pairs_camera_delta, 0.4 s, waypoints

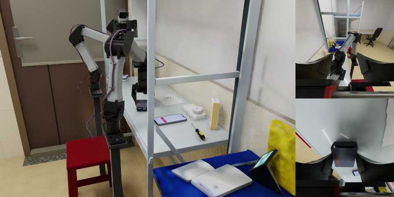R -27 25 1324, -1 83 56, 100 0 2, 74. L -110 -371 1299, 26 1 -97, -96 7 -26, 86. Camera 530, 0 -93 -36

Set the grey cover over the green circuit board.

R: position x=+1 y=+1 z=+3 rotation rx=+0.6 ry=+0.6 rz=+0.3 grip=-41 | L: position x=+0 y=+0 z=+0 rotation rx=+0.0 ry=+0.0 rz=-0.1 grip=+1
